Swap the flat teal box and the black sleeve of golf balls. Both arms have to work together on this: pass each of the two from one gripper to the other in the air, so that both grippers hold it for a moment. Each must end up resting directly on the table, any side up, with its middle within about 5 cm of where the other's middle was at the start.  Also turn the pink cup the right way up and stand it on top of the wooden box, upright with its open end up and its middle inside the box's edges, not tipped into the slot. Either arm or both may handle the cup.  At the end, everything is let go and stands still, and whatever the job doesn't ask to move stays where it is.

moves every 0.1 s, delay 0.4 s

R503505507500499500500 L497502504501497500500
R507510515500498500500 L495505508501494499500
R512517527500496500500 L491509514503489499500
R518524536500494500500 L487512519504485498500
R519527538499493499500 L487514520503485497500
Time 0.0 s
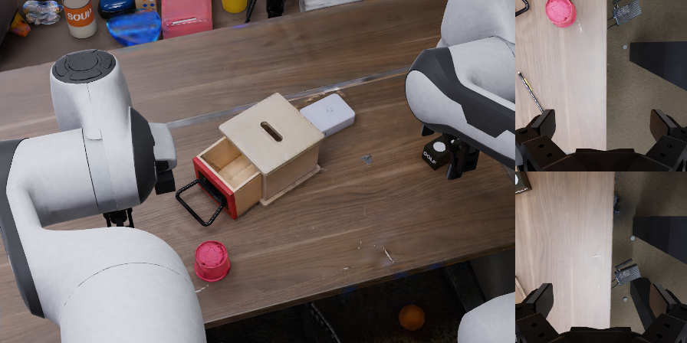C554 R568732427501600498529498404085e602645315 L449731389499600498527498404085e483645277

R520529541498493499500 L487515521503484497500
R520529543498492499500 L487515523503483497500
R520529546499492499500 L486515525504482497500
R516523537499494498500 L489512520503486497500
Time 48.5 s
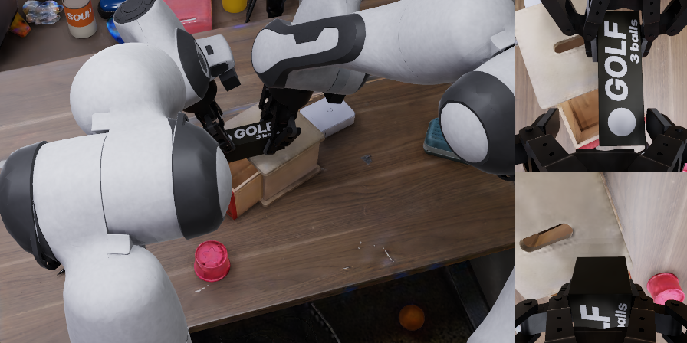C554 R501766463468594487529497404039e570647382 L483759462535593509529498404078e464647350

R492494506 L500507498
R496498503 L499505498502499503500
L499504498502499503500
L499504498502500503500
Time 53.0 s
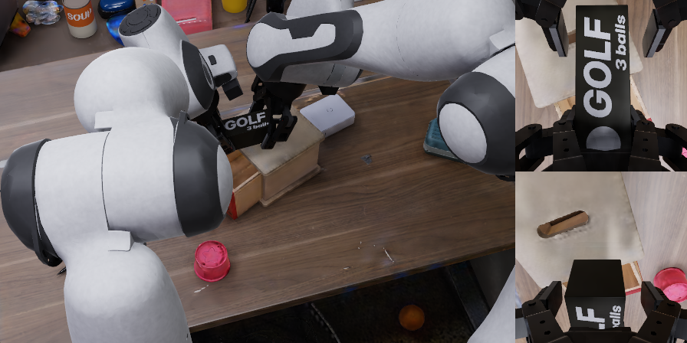C554 R498763465467594490530500405070e570647382 L483764461533594510530500405039e464648351

R498502502
R503493504
R508485505
R514471506500500500515 L492500502
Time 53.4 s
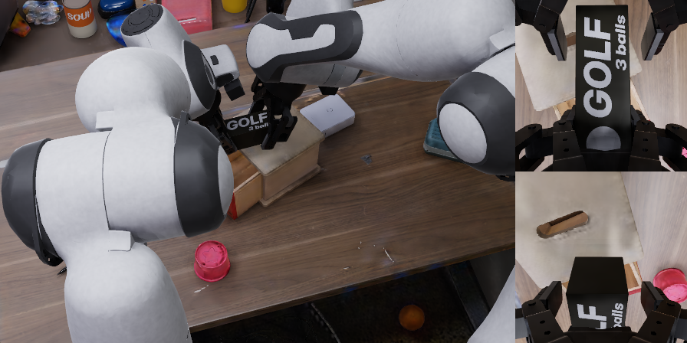C554 R498763465468594490530500405070e570647382 L484764461533594510530500405039e464648351

R520458506500499500515 L485500502
R523452505500499500512 L480501503
R514461491501494498500 L467501503
R503474476502489496500 L457502503
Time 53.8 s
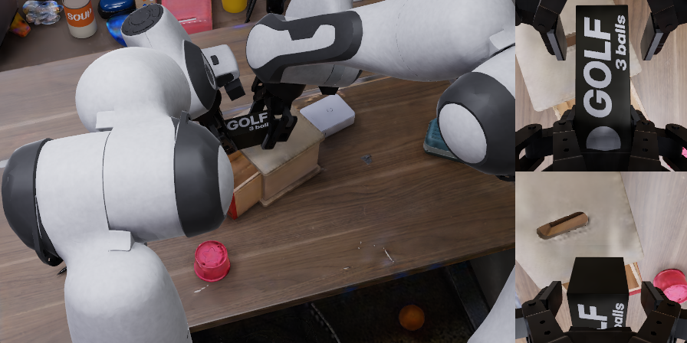C554 R498763465468594490530500405070e570647382 L484764461533594510530500404039e464648351

R495487467502486495500 L454502502
R488500460503485494500 L452502501
R485508458503484494500 L452502501
R484511458504484494500 L452502501
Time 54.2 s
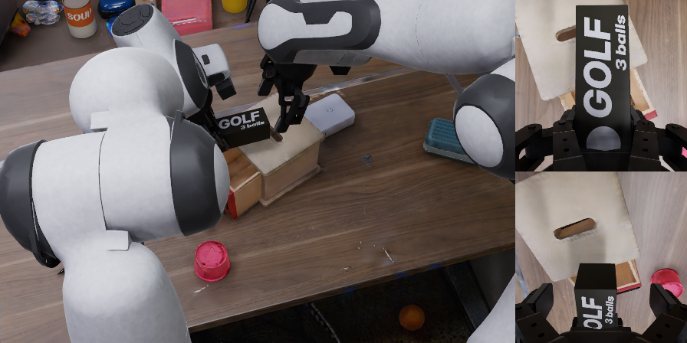C554 R502752467470595491533502405085e574644377 L478763462533594511530501405039e463648351

R490508469503488496500 L463501501
R490508471504488496500 L462501500
R490508472505488496500 L460501500497502500490
R487510469506486496500 L455501500497502500490
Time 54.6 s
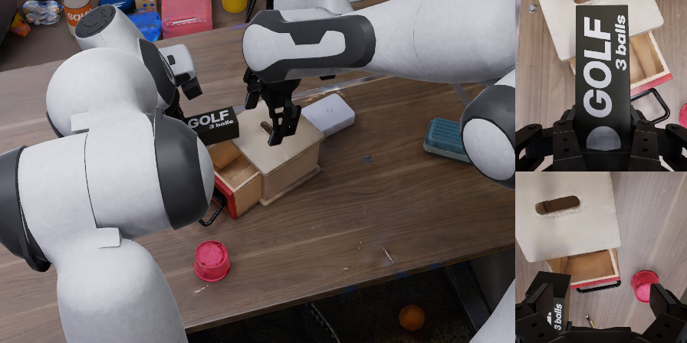C554 R498753457478597490547502412085e573643374 L464764463533594512531502405039e459649352

R489507474505489497500 L462501500
R488508472505489497500 L460502500
R487509471505488496500 L458503500
R485512469506487495500 L454503500
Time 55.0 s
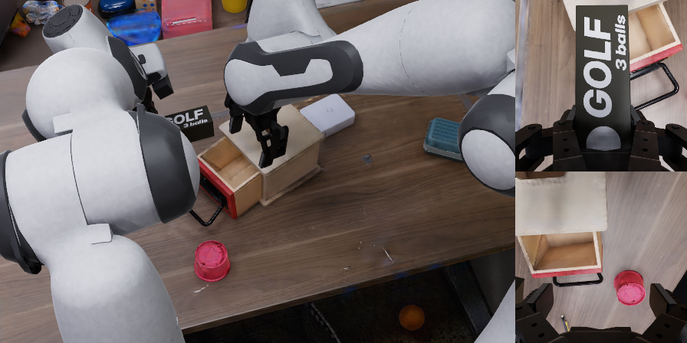C554 R493757448484598490559501419085e572643372 L453764464533594512531502405039e456650353

R488509475504490496500 L462502500
R486514474504490497500 L459502500
R485519474504489497500 L458502500
R483525472505488496500 L453502500
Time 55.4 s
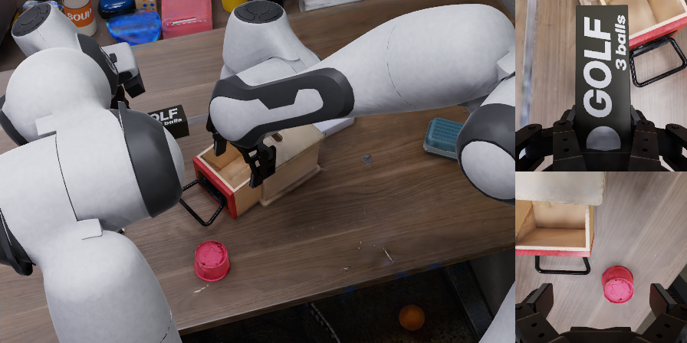C554 R488760439490599493569501427085e570643371 L441765465533594512531501405039e452653355

R486522477504490497500 L461502499
R487525480503492497500 L460505500
R488528484502494498500 L458507500
R489532485502495498500 L454509500
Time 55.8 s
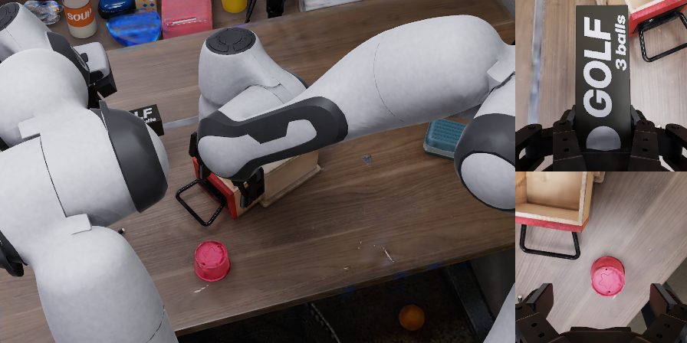C554 R483764430496600496577501436085e568643369 L429765465533594512531501405039e448655357

R491527490501497499500 L462508500
R493524493 L464516499
R495521496 L466524500
R496520498 L465531500
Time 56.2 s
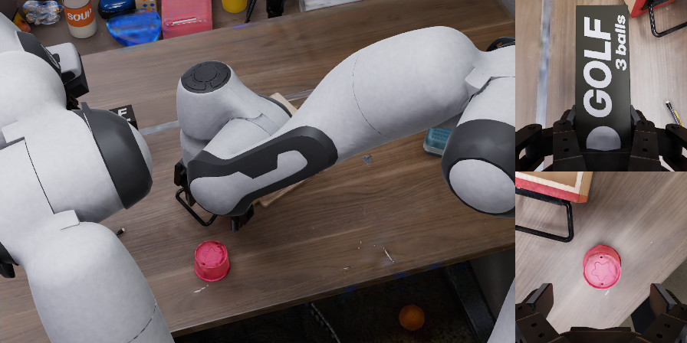C554 R478771423500600499583500444085e564645370 L418766466533594512531502405039e443659359

R497515499 L472525499
R498510500 L478531498
R499505501 L483535498
R499502502 L485541499
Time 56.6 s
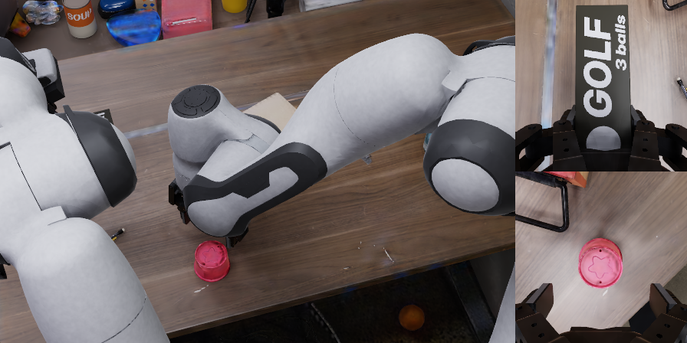C554 R476778420501600499584499446085e560647372 L407771466533594512531502405039e438664362

L487534500
L489534500
L490532500
L491529500
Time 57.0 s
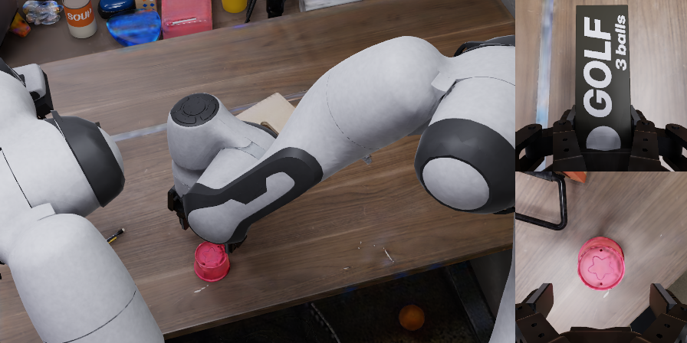C554 R476781419501600499584499446085e558648373 L402781466534593511530500405039e434670365

L492526500
L492522500
L493514500
L493511500
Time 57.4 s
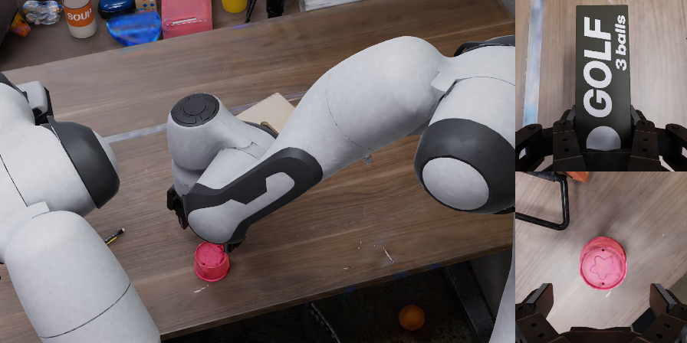C554 R475781419500600500584500446085e558649373 L401791466535593510530499405039e432676368

L493509500
L494510500
L494511499
L494512499
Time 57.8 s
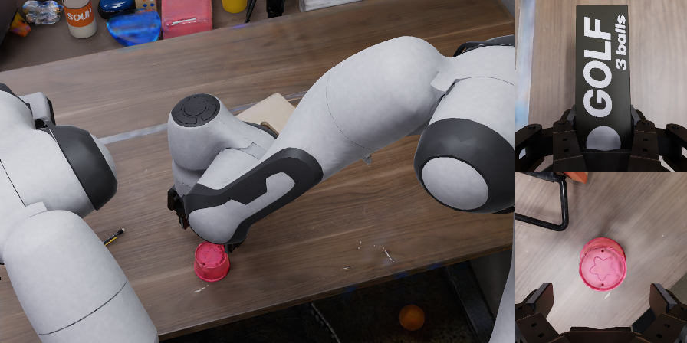C554 R476781419500600500584500445085e558649374 L401798466535593510530499405039e430679370

L494512499
L495509499
L495506500
L495503500
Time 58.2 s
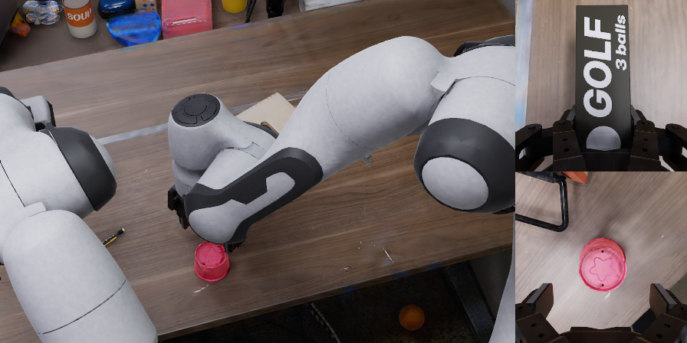C554 R476781420500600500584500445085e558649374 L400800466535593510530499405039e430681370

L495502500
L495502500
L495502499
L496502499
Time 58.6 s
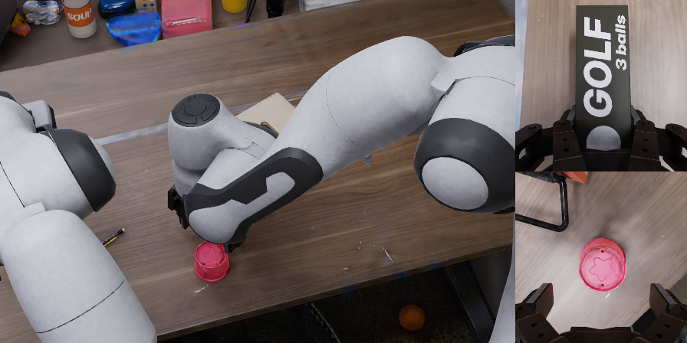C554 R476781420500600500584500445085e558649374 L400802466535593510530499405039e429682371

L497501499
L498501499
L498501499
hold
hold
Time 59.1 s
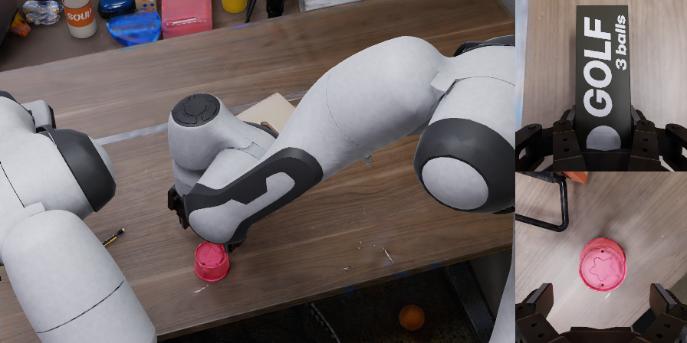C554 R476781420500600500584500445085e558649374 L399802466534594510529500404039e429682371

hold
hold
hold
L500501500500499500531
